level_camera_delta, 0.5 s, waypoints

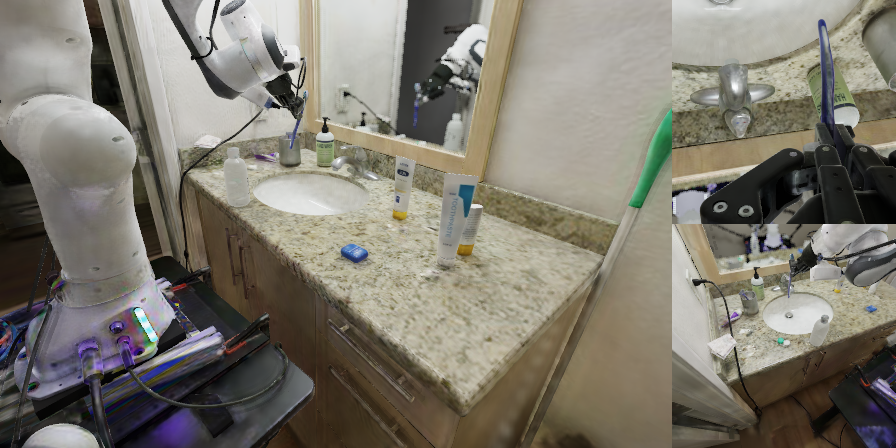R -117 163 1059, 32 75 58, -70 -23 68, 9. Camera 386, 0 45 89, 100 -1 0

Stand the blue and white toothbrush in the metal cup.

R439470677497466475491
